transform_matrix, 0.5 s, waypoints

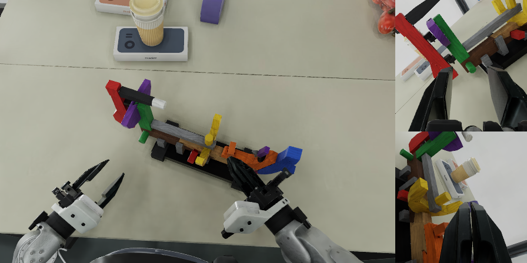R 253 -50 149, 70 71 -4, 43 -38 82, 0. L 219 158 112, 87 -48 -8, -45 -71 -54, 32. Camera 62 -18 683, 41 6 -91, 14 -99 0
right matrix: -0.572 0.425 0.701 0.253 0.593 -0.375 0.712 -0.050 0.566 0.824 -0.037 0.149; gripper: 0.000
left matrix: -0.204 -0.446 0.872 0.219 -0.511 -0.711 -0.483 0.158 0.835 -0.544 -0.083 0.112; gripper: 0.032

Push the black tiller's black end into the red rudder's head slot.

right matrix: -0.764 0.278 0.582 0.304 0.575 -0.117 0.810 0.023 0.293 0.954 -0.070 0.171
left matrix: -0.204 -0.446 0.871 0.219 -0.513 -0.710 -0.483 0.158 0.834 -0.545 -0.084 0.112
